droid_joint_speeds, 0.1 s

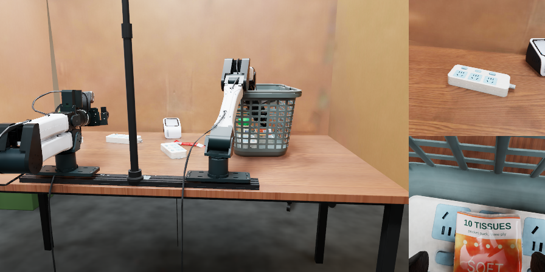R joints -13 140 130 -66 24 65, 513 -428 104, 18 -45 -88, -97 -21 -9, 66. L joints 3 1 0 -5 0 -5, 242 249 177, 100 1 -10, 2 -100 8, 97. Camera -954 -287 381, 97 8 -22, 9 -100 0

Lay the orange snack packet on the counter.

[0.00, 0.03, 0.06, -0.05, 0.01, 0.00, 0.32, 0.00, 0.00, 0.00, 0.00, 0.00, 0.00, 0.00]
